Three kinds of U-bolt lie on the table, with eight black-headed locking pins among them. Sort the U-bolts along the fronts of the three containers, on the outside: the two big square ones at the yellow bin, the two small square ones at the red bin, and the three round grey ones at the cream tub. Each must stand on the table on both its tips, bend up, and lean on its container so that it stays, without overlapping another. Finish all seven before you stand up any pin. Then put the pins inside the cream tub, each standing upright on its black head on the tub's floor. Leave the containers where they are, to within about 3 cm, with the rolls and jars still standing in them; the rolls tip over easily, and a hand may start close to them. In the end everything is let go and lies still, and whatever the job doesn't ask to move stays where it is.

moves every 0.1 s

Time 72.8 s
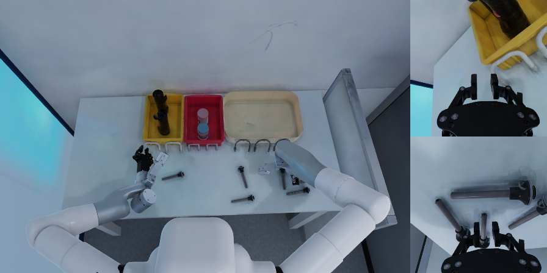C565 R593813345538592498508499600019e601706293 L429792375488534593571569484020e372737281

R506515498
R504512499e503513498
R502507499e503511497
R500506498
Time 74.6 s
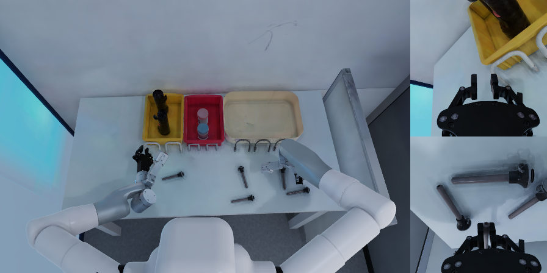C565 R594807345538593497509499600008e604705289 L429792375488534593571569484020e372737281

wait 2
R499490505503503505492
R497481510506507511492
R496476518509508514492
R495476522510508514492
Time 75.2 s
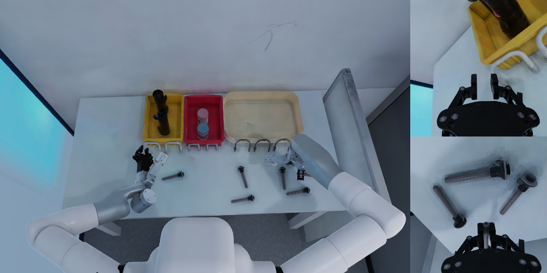C565 R593801349524597502518493598008e607704283 L429792375488534593571569484020e372737281

R496477525510509514492
R496477527510508514492
R496477529511508514492
R496478530511508514492
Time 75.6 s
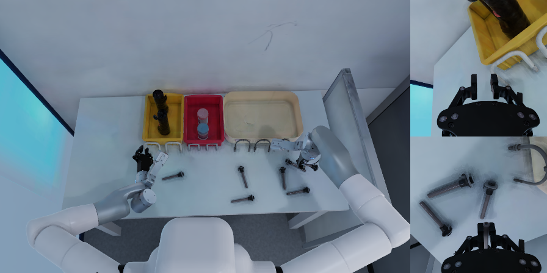C565 R590792360504599515531484594008e610705278 L429792375488534593571569484020e372737281

R496479530510508514492
R497481531510508514492
R497481532510508515492
R498482531510508515492
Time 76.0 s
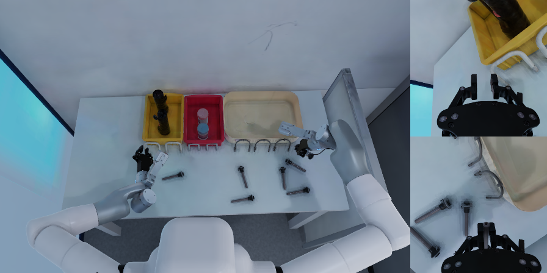C565 R588784372486594530545479587008e611706277 L429792375488534593571569484020e372737281

R498483531510507514492
R498485531510507514492
R499486531510507514492
R499488531510507515492
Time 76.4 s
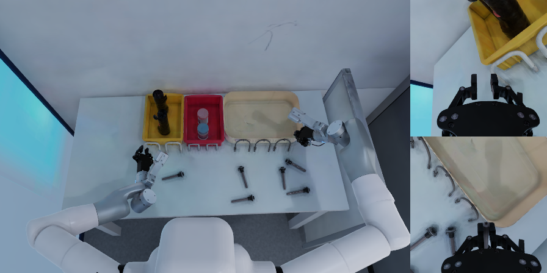C565 R587777385471584545557478579008e611709277 L429792375488534593571569484020e372737281

R499490530509507515492
R500492529509507514492
R500495527509507514492
R500499526509507515492
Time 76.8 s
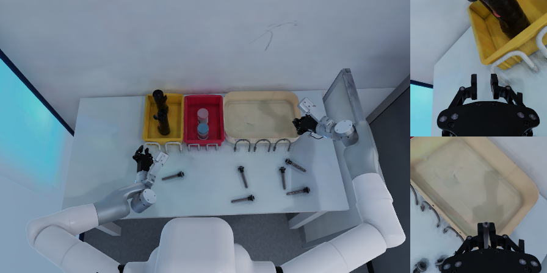C565 R586773397459569560569481570008e610713279 L429792375488534593571569484020e372737281

R502504523509507515492
R503507521509507515492
R504511519508507514492
R504513517508507514492
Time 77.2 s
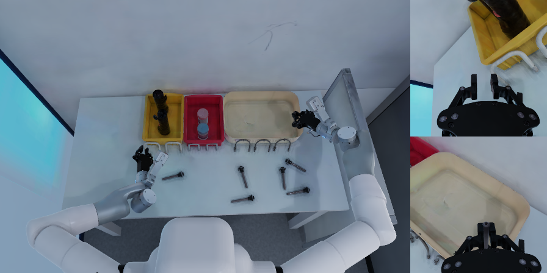C565 R586775406452550572579487561008e608719282 L429792375488534593571569484020e372737281

R503517514508508514492
R504520512507508514492
R502524508507507513492
R502526507507507513492
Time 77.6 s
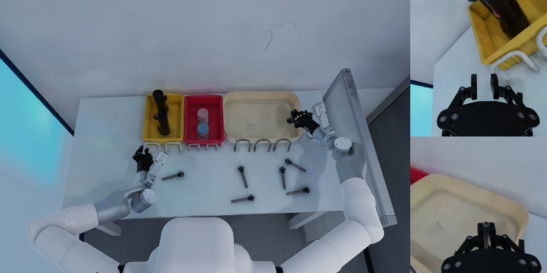C565 R587780411452533581585496552008e606727284 L429792375488534593571569484020e372737281

R502531502503505507492
R501533499e488523505
R501525500e489519505
R501521500
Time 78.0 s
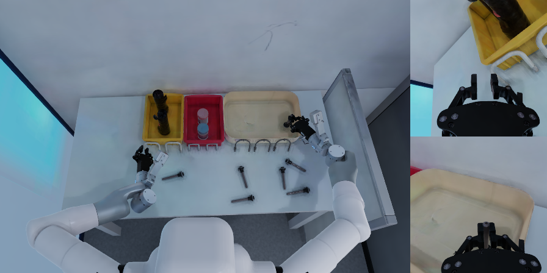C565 R588792411454528584587499548008e601736286 L429792375488534593571569484020e372737281

R501515500
R501510500
R501505501
R500503501
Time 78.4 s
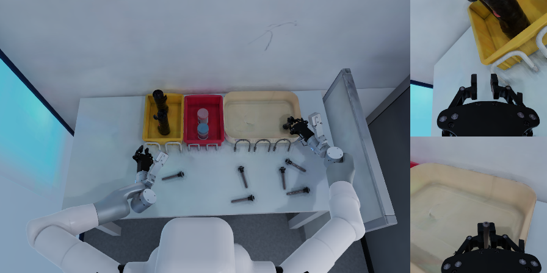C565 R588796411454528584588499548008e599738288 L429792375488534593571569484020e372737281

R500501500500500501514
R500500500500500501513
R501500501500500500510
hold
